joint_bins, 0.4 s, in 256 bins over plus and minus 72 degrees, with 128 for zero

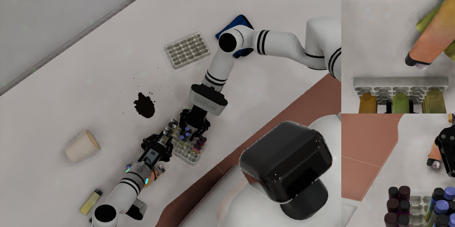R joints 38 106 -125 -46 95 64 -102, 261 -35 20, -16 63 -76, 97 25 0, 26. L joints -16 -99 134 66 -116 -34 -80, 292 28 58, 21 -78 -59, 97 26 1, 21. Camera 117 178 1203, 18 -18 -97, -70 -71 0

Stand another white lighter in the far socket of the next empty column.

128 128 128 128 128 128 128 109 129 128 128 128 128 128 129 140
